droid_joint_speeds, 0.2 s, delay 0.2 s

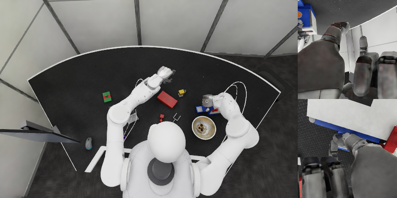R joints 121 -40 -73 65 -132 -40 25, 531 -392 119, 43 -32 -84, -29 -93 21, 0, tips -43 -94 188, -44 -98 189, -28 -79 95, -8 -80 88, 11 -86 81. L joints 98 -10 -17 48 -87 -13 -4, 667 -85 272, 36 -41 -84, 84 -25 48, 30, tips -50 79 191, -48 119 191, -26 85 90, -5 87 85, 13 92 75. Camera 33 53 1293, 40 2 -92, 6 -100 0

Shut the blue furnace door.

[0.04, 0.02, -0.02, 0.09, 0.00, 0.05, -0.04, 1.00, 0.000, 0.000, 0.000, 0.000, 0.000, 0.000, 0.000, 0.000, 0.000, 0.000, 0.000, 0.000, 0.000, 0.000, 0.000, 0.00, 0.00, 0.00, 0.00, 0.00, 0.00, 0.00, 0.67, 0.000, 0.000, 0.000, 0.000, 0.000, 0.000, 0.000, 0.000, 0.000, 0.000, 0.000, 0.000, 0.000, 0.000, 0.000]
